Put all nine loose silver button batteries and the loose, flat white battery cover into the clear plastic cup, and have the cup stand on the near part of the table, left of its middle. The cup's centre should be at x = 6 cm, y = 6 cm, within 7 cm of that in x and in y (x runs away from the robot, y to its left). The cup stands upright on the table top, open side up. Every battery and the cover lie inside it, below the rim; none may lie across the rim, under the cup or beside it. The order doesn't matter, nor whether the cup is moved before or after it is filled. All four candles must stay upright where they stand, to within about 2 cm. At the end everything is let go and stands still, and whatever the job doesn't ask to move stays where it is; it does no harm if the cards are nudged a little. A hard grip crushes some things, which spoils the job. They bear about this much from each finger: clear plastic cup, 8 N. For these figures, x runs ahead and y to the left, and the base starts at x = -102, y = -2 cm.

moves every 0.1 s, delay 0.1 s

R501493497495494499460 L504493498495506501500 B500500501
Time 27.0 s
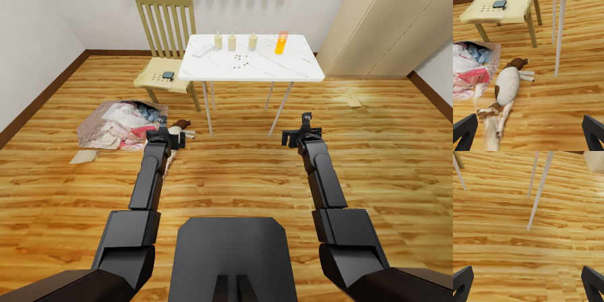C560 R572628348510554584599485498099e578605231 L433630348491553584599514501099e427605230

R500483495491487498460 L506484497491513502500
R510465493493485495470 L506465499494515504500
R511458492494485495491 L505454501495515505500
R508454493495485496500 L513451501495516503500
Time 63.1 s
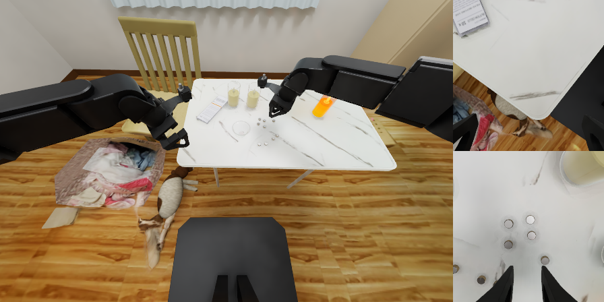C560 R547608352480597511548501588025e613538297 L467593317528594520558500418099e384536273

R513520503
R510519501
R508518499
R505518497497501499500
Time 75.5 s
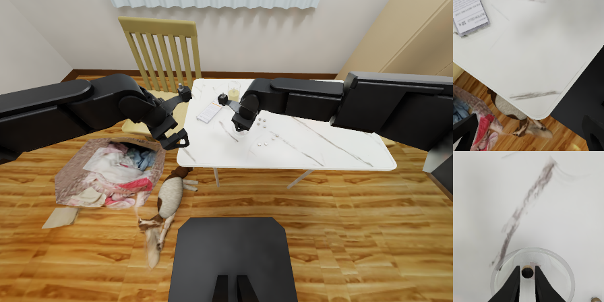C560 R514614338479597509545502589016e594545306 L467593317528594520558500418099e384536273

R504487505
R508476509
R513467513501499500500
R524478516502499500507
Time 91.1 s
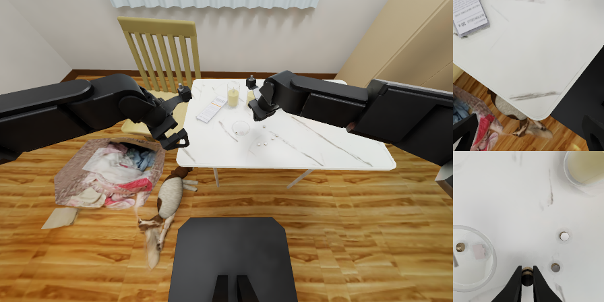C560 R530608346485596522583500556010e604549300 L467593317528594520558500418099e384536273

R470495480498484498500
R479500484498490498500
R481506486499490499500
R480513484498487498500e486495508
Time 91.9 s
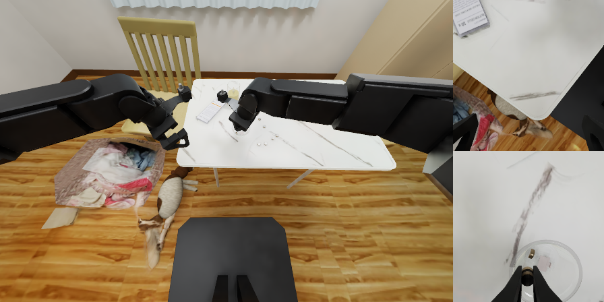C560 R513611336478597512552501585010e595547305 L467593317528594520558500418099e384536273

R508515504499494497514
R506508506500500497510
R504494507500495498505
R503484507500490499500
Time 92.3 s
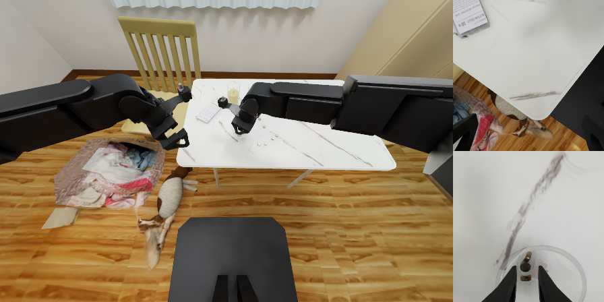C560 R514615336479598508543502590020e595546305 L467593317528594520558500418099e384536273

R510474508500490499500
R517471506500490499500
R532484504501491499507
R544497502500491498507
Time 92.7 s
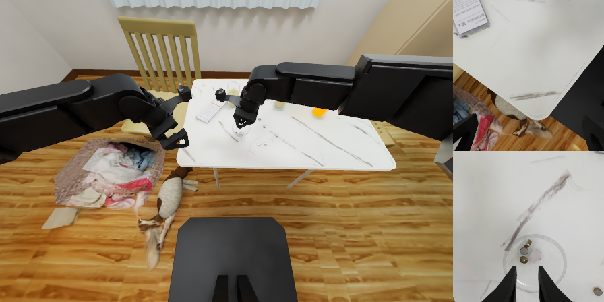C560 R515605337478597504524501597020e596539306 L467593317528594520558500418099e384536273

R534505499499496498505
R532507500500496498500
R537508497500491499500
R537508500500496498500
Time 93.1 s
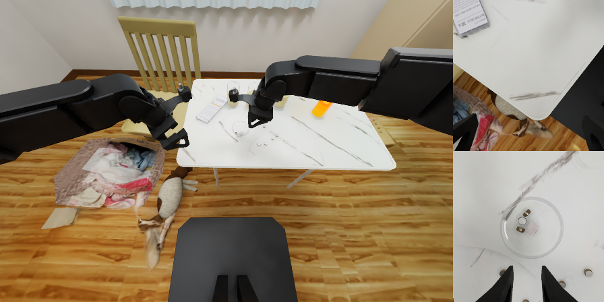C560 R525604335476597501510501599025e604535303 L467593317528594520558500418099e384536273

R539508501500497497500
R539509498500491498500
R535508501500496497500e516501488
R538510504500498497500e517502487
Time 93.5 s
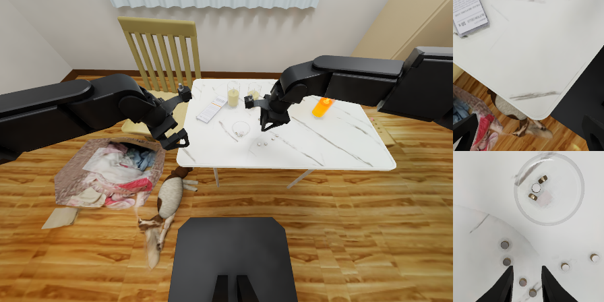C560 R537606333477597499497501600025e611533299 L467593317528594520558500418099e384536273

R532511500500494499500
R533512499499497498500
R527517500
R519520501499503499500
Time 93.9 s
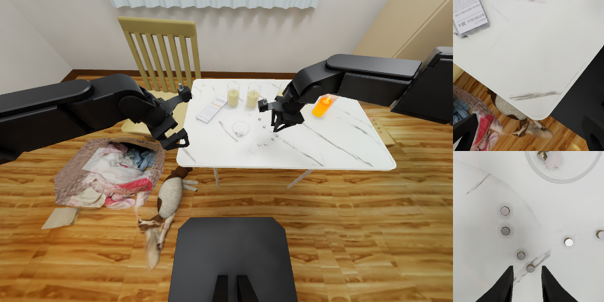C560 R545607333478598498488499599025e615532296 L467593317528594520558500418099e384536273

R516521499498503499500
R516517500498503499500
R516514502499503499500
R515512502499503498500
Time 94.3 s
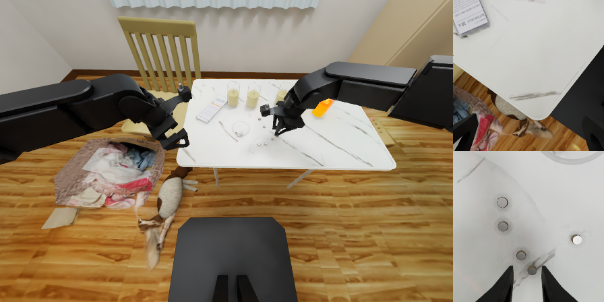C560 R548612333478598498487500599025e615535296 L467593317528594520558500418099e384536273

R512512500499503498500
R510513500
R509514500
R509513500
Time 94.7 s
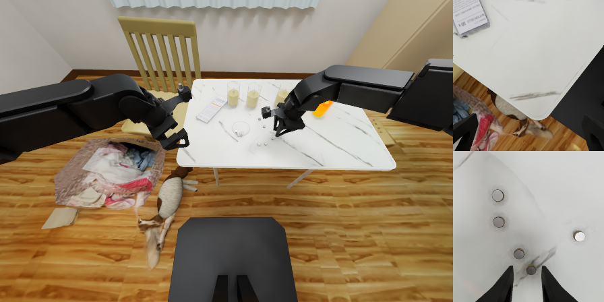C560 R550615334479598498488499599025e615536295 L467593317528594520558500418099e384536273

R508510501
R507508500
R506507499
R505506499
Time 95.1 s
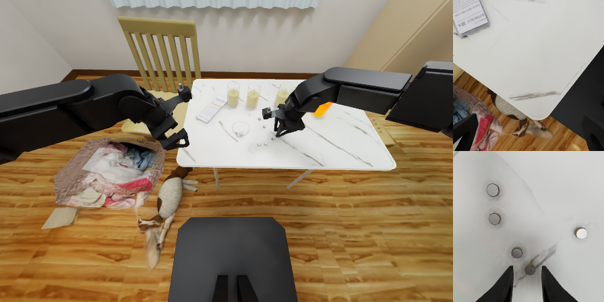C560 R551616334479598498489500599025e615537295 L467593317528594520558500418099e384536273

R505507499
R505505500
R503502500
hold
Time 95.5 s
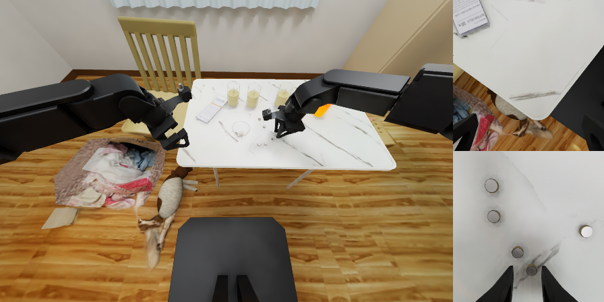C560 R551617334480598498490500599025e615537295 L467593317528594520558500418099e384536273

hold
R502503501
R504506502
R504506502
R502506501
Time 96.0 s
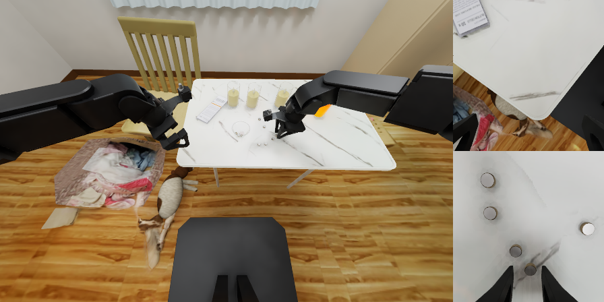C560 R552619334480598498490500599025e615538295 L467593317528594520558500418099e384536273

R501506501
R500506500
R498505500
R498505499
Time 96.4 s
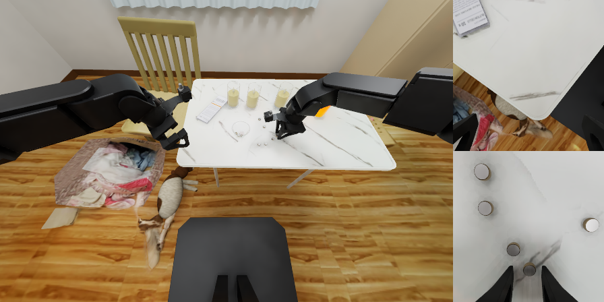C560 R553620335479598498490500600026e615539295 L467593317528594520558500418099e384536273

R498505499
R498505498
R498505499
R498505498
R498505499
R498505498
R498505498
R496502498
R494498498
R493500498
R493502497
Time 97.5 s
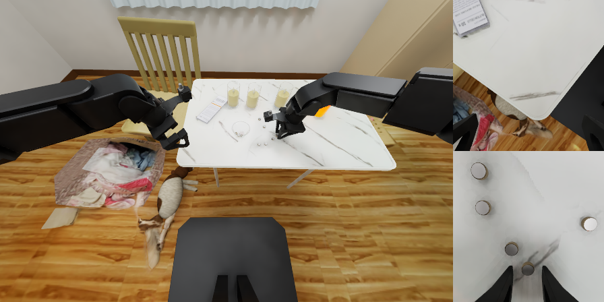C560 R553620335480598498491500600026e615539295 L467593317528594520558500418099e384536273

R494503497499499501495
R495503497499499501495
R495503497499499501493
R495503498499499500493
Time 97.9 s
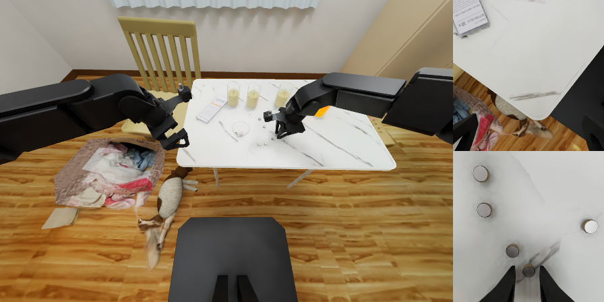C560 R553620335479598498490500600021e615539295 L467593317528594520558500418099e384536273

R496503498499499500493
R496502498499499500494
R497502499500500500495
R497501499500500500495
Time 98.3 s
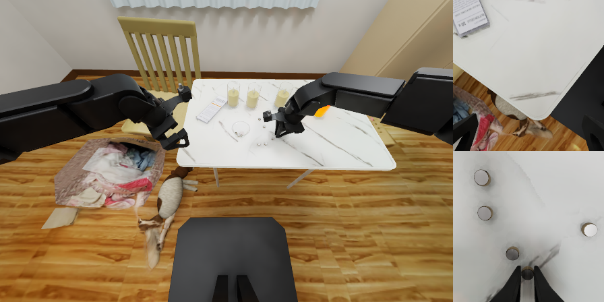C560 R552620335479598498490500600011e615539295 L467593317528594520558500418099e384536273

R498501499500500500495
R497501498500499500495
R498501498499499500495
R498500498500500500506
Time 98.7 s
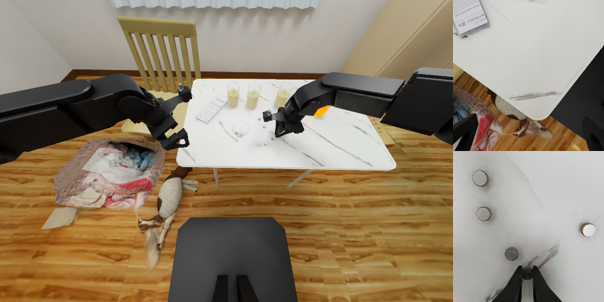C560 R552620335479598498490500600010e615539295 L467593317528594520558500418099e384536273

R498495499
R497489498
R496480498
R494473499
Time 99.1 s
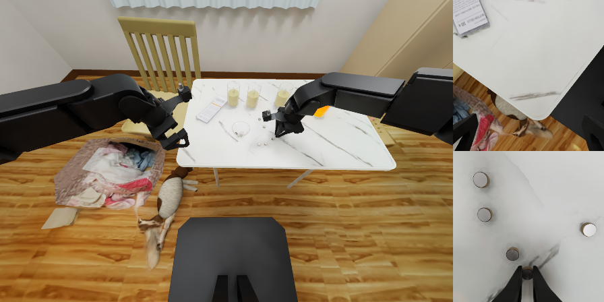C560 R552620334480598497491502600010e615538295 L467593317528594520558500418099e384536273

R489469504
R486469504
R487479502
R487486501501497501500
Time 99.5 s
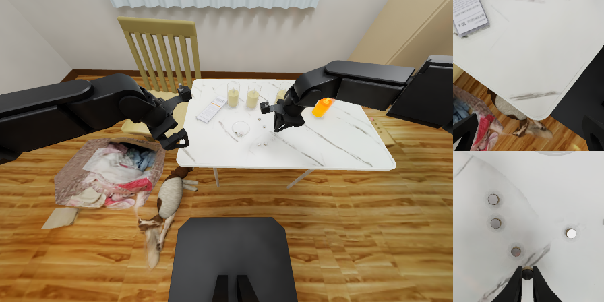C560 R548611335480598497492501600010e615535296 L467593317528594520558500418099e384536273

R489490500
R491490501
R494491501
R495492500
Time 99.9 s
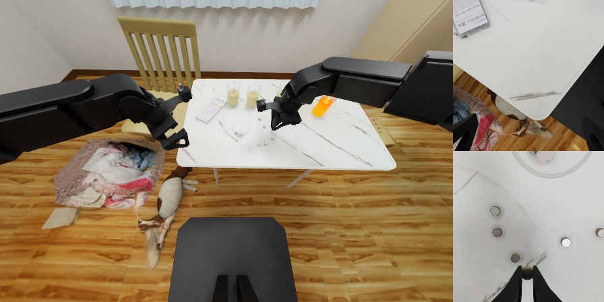C560 R545609335479598497491501600010e613534297 L467593317528594520558500418099e384536273

R496493500
R497493500
R497493500
R497493500
R498495500
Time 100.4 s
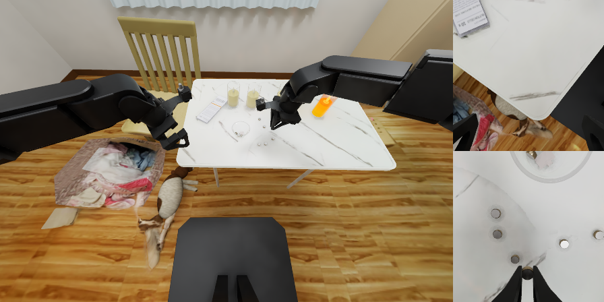C560 R544608335479598497491501600010e613534298 L467593317528594520558500418099e384536273

R499498499
hold
hold
hold
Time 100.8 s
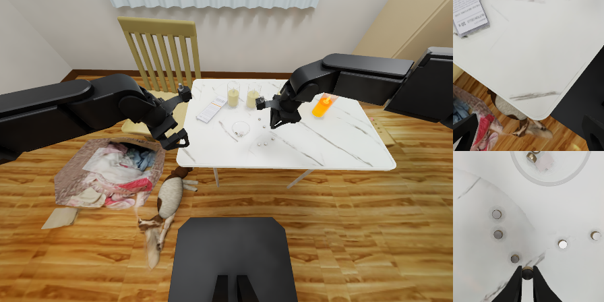C560 R544607335479598498490500600010e613533298 L467593317528594520558500418099e384536273

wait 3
R491499500500503500500
R482498501500506500500
R470497499500505501500
R464496498500505501500
R475498498
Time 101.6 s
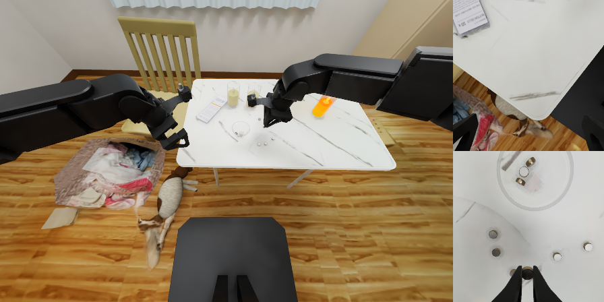C560 R536606336479598500500500600010e609534300 L467593317528594520558500418099e384536273

R474498498499502501500
R472498501499507500500
R476498500500503501500
R474503498500502502500
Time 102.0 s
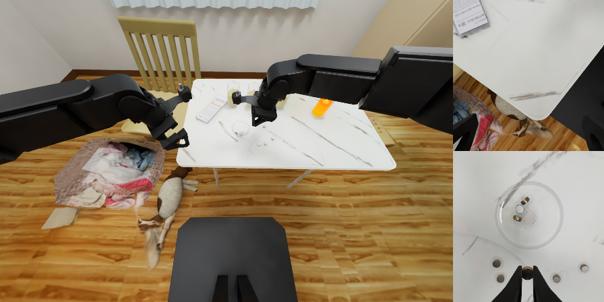C560 R526605336480598500505501600010e602535304 L467593317528594520558500418099e384536273

R473508501500507501500
R477521499499507501500
R486531497499506501500
R502530502499508499500
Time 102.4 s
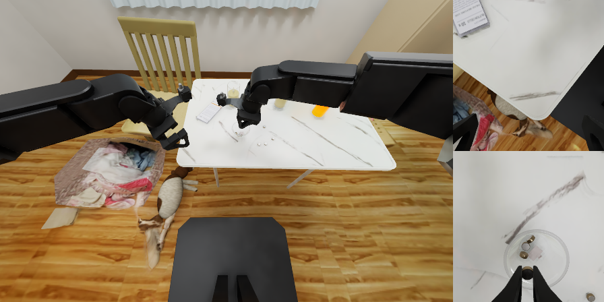C560 R515608335478598502511500599010e596539307 L467593317528594520558500418099e384536273

R506522503499509499500e501521494
R504511505500506499514e501514496
R501506503499503501510
R501490508501505501505
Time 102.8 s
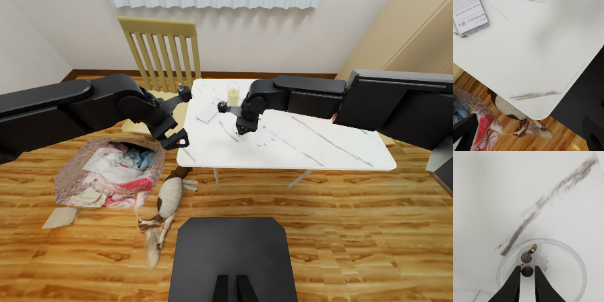C560 R516615335480598503519501598016e595545305 L467593317528594520558500418099e384536273

R502480510501509500500
R509472504500509501500
R517465502501508502500
R532478499502509502507
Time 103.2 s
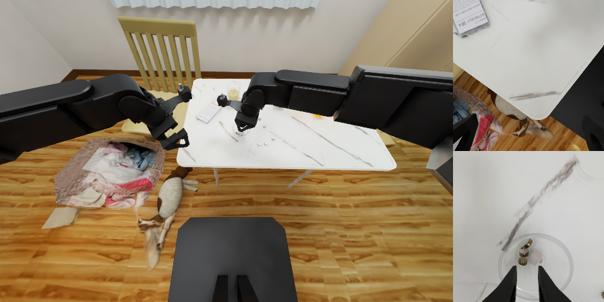C560 R516609336481598503528502596019e597543305 L467593317528594520558500418099e384536273

R540495497502509501507
R532503494500506500505
R530506493500506500500e524497485
R534507492500508500500e527497482
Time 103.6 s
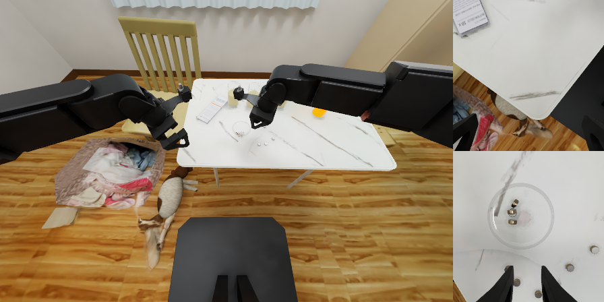C560 R528604335480598507537501593025e608540300 L467593317528594520558500418099e384536273

R533506493500507499500
R533509492500507499500
R531511489499506500500
R532512490499506499500
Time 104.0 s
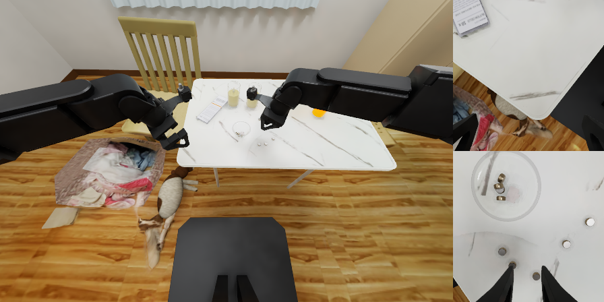C560 R537605333480597510545500589025e615539295 L467593317528594520558500418099e384536273

R527515496500504499500
R516517498
R515519497
R517518499499503498500
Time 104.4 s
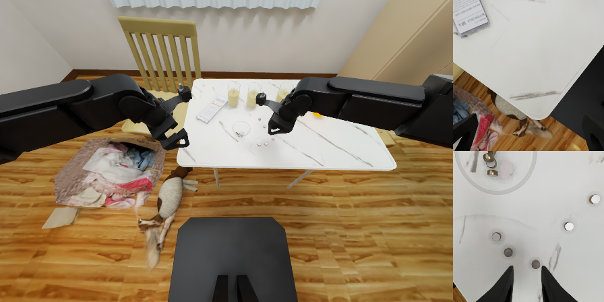C560 R543609331479597510547501588025e620540291 L467593317528594520558500418099e384536273

R519516501499503497500
R516513502499503498500
R514513502500503498500
R513514502500503498500
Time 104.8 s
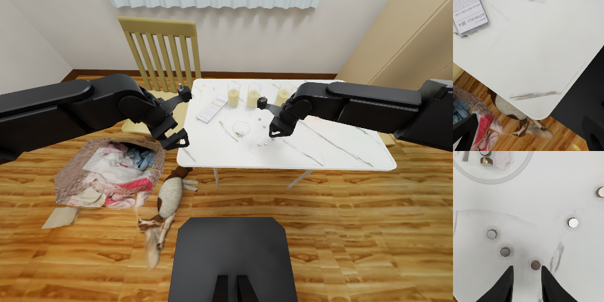C560 R544612331479597510547501588025e620541290 L467593317528594520558500418099e384536273

R512515501499502498500
R512515501499502498500
R510512502
R509509501
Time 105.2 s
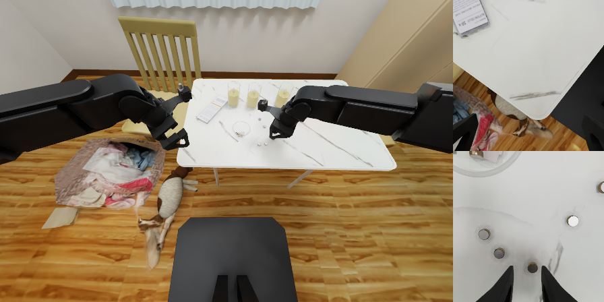C560 R546614331480597510548501588025e620542290 L467593317528594520558500418099e384536273

R509507501
R508507500
R508507500
R506505500
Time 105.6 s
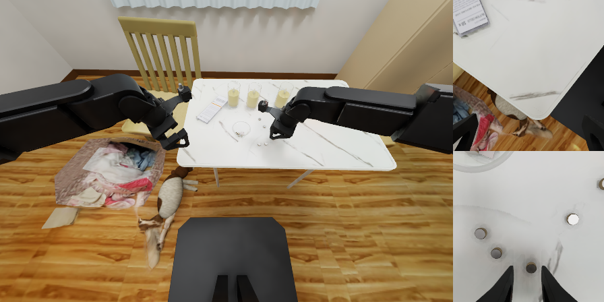C560 R546615331480598510548501588025e620542290 L467593317528594520558500418099e384536273

R505502501
R504501501
R503501500
R502501500
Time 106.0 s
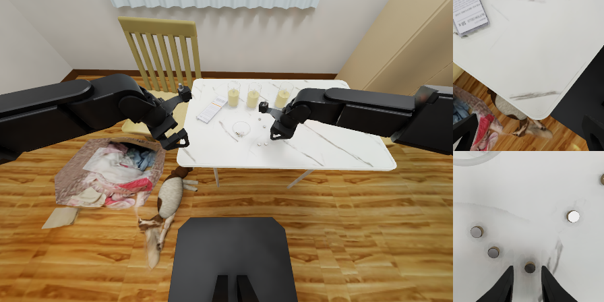C560 R547616331481598510548501587025e620543289 L467593317528594520558500418099e384536273

hold
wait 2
R501503500
R501506500
R501506499
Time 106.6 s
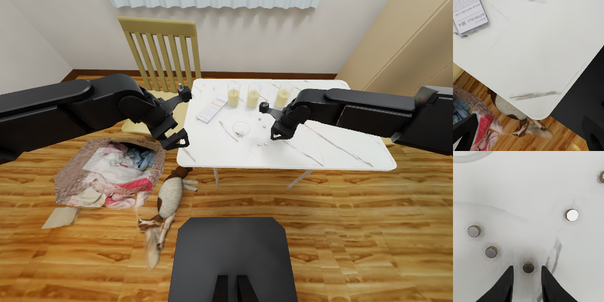C560 R547617332481598510549500587025e620543289 L467593317528594520558500418099e384536273

R500506498
R499506499
R499508499
R498508499
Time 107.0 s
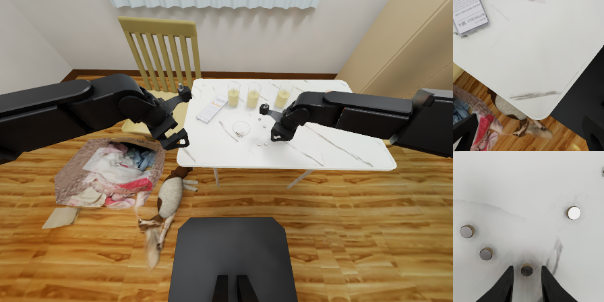C560 R548619332481598511549500587025e620544289 L467593317528594520558500418099e384536273

R497505498
R497502498
R496502498
R496502498
R496502498
R496502498
R496502498
R496502498
R495500499
R494498500
R494500500
R494501500
R494502500500499501495
R494503500500499500495
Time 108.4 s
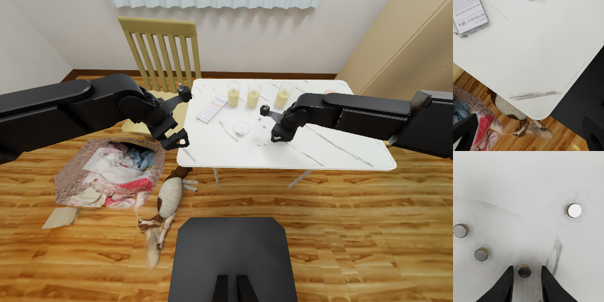C560 R549620332481598511550500587025e620544289 L467593317528594520558500418099e384536273

R495503500500500500493
R495503500500500500493
R495503499499500500493
R495503499499500500494
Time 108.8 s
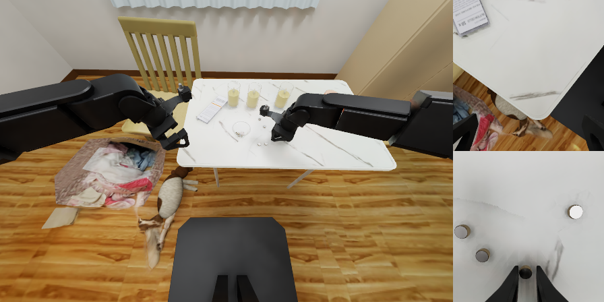C560 R548620332481598511549500587015e620544289 L467593317528594520558500418099e384536273

R495502500500500500495
R497502500500500500495
R497502500499500500495
R497502500499500500495
